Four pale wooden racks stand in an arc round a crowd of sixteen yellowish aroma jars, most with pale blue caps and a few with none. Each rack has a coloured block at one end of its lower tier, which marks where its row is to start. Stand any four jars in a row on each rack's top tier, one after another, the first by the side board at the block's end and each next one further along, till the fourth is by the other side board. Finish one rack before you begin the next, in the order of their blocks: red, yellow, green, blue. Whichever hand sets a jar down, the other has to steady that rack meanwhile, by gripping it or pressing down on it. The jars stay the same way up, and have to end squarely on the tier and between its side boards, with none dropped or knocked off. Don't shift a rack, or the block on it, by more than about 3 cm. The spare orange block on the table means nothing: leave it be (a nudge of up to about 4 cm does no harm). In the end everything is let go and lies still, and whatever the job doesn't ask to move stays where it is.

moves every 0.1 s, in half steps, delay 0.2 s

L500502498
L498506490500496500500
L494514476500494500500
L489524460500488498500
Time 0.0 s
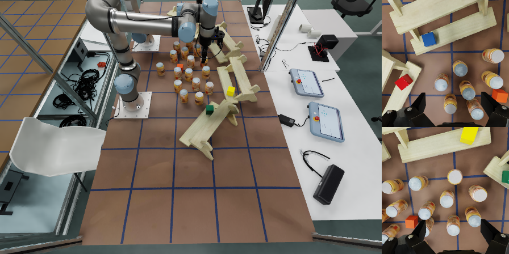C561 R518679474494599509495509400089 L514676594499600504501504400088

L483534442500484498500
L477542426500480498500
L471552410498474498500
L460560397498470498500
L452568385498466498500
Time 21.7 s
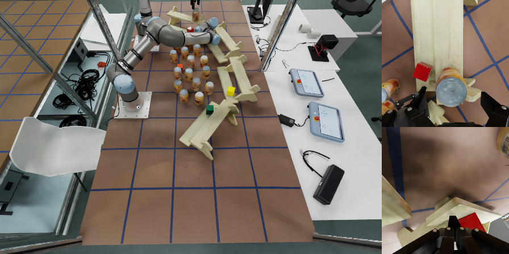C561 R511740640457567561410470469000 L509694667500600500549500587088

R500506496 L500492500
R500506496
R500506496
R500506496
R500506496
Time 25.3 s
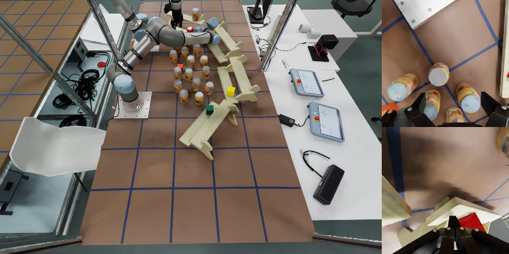C561 R511740640457567561410470469000 L472710600500600500549500587088

R500506496 L586622353
R500506496 L574632341
R500506496 L554618359
R500506496 L532584399
R500506496 L519552438
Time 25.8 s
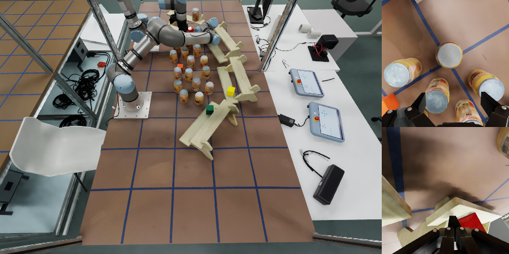C561 R511740640457567561410470469000 L483724582500600500549500587088

R500506496 L509528466
R500506496 L506514484
R500506496 L504506492
R500506496 L502504496
R500506496
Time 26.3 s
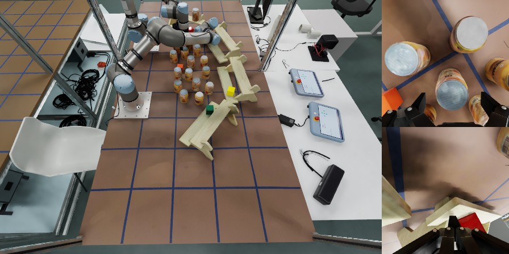C561 R511740640457567561410470469000 L485731574500600500549500587088

R500506496
R500506496
R500506496
R500506496
R500506496 L502522502
R500506496 L502562502
R500506496 L500584502
R500506496 L498574502
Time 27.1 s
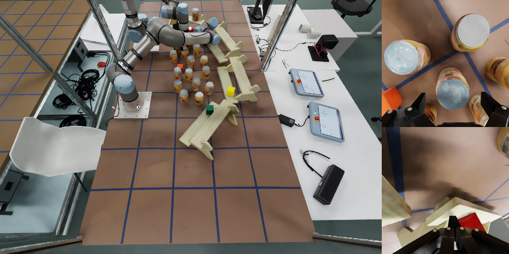C561 R511740640457567561410470469000 L485732574500600500549500587088

R500506496 L496554502
R500506496 L496532502
R500506496 L498516502
R500506496 L498508500
R500506496 L498504500
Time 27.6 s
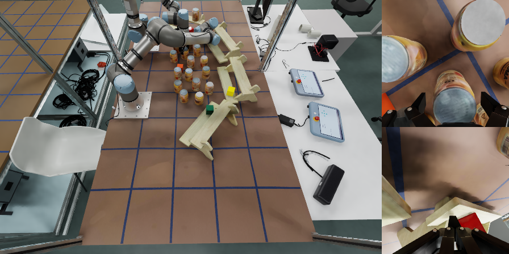C561 R511740640457567561410470469000 L485741574500600500549500587088

R500506496
R500506496
R500506496
R500506496
R500506496
R500506496 L500498500500500500460
R500506496 L500498500500500500460
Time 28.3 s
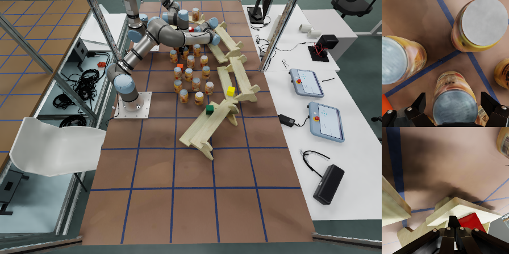C561 R511740640457567561410470469000 L485742574500600500549500587088

R500506496 L500496500500500500460
R500506496 L500492500
R500506496 L502480500500500500460
R500506496 L502468502500500500460
R500506496 L504432510500500500460
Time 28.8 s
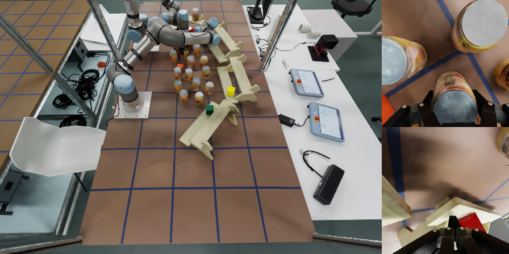C561 R511740640457567561410470469000 L485741574499600500549500587065

R500506496 L504398518500500500460
R500506496 L505372534
R500506496 L507356546
R500506496 L507360558
R500506496 L507366564
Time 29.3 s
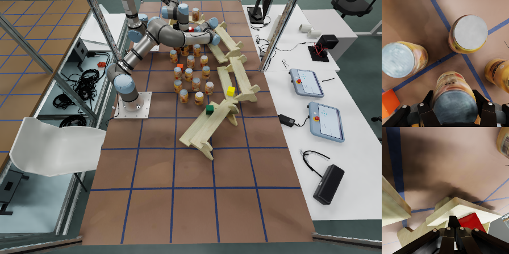C561 R511740640457567561410470469000 L485728577499600500549500587065

R500506496 L505402550
R500506496 L503434536
R500506496 L502462520
R500506496 L502482510
R500506496 L502490504
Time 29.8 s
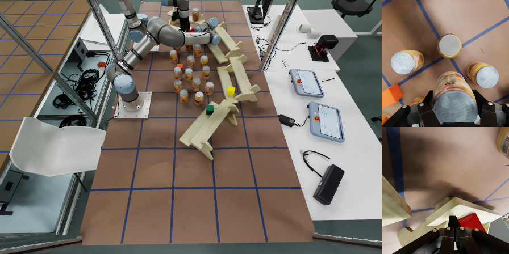C561 R511740640457567561410470469000 L486712585499600500549500587065

R500506496 L502496502
R500506496
R500506496
R500506496
R500506496
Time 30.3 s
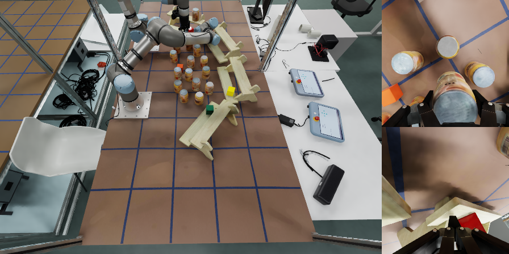C561 R511740640457567561410470469000 L486712585499600500549500587065

R500506496 L504498510
R500506496 L513490540
R500506496 L521478584
R500506496 L526462636
R500506496 L525450686
R500506496 L515438728
R500506496 L496430756
R500506496 L489444702
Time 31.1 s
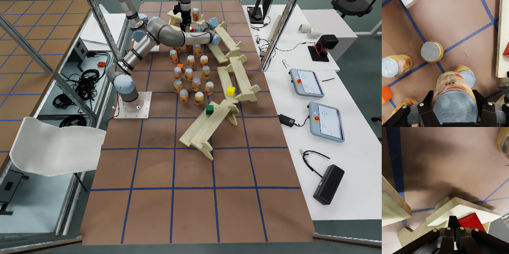C561 R511740640457567561410470469000 L490707603500600500549500587065

R500506496 L469442706
R500506496 L451440703
R500506496 L435438705
R500506496 L423440693
R500506496 L422448665
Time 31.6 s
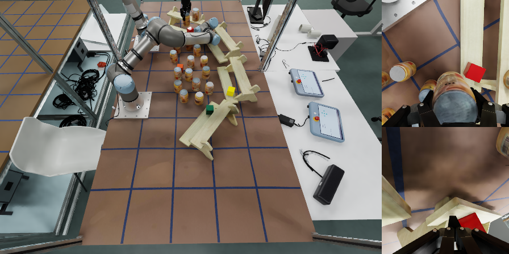C561 R511740640457567561410470469000 L486697636500600500549500587065

R500506496 L436460623
R500506496 L455474579
R500506496 L473484544
R500506496 L484492522
R500506496 L492496510
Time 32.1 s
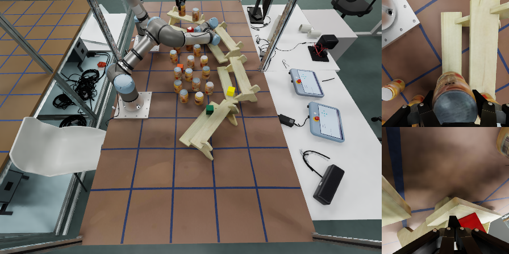C561 R511740640457567561410470469000 L477691657500600500549500587065

R500506496 L496500504
R500506496
R500506496
R500506496
R500506496
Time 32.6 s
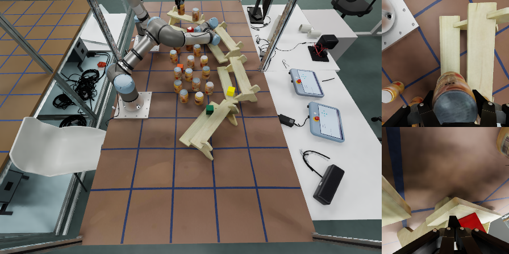C561 R511740640457567561410470469000 L476690658499600500549500587065

R500506496 L522516522
R500506496 L571558573
R500506496 L616606622
R500506496 L624622634
R500506496 L600602609
R500506496 L565572571
R500506496 L537542539
R500506496 L518520520
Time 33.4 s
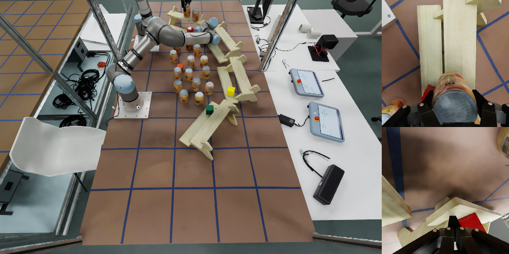C561 R511740640457567561410470469000 L491704674499600500549501587065

R500506496 L508510510
R500506496 L504504506
R500506496
R500506496
R500506496
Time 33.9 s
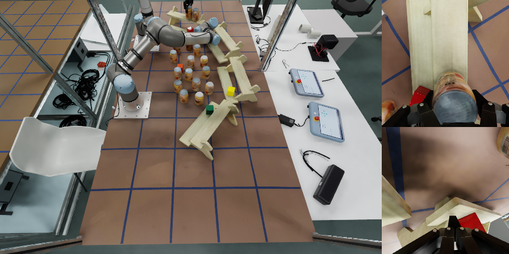C561 R511740640457567561410470469000 L493707676499600500549500587065

R500506496
R500506496
R500506496 L498500498
R500506496 L498502498
R500506496 L498504496
R500506496 L498506496
R500506496 L498508496
R500506496 L498508498
R500506496 L498508498
R500506496 L498508498
R500506496 L498508498
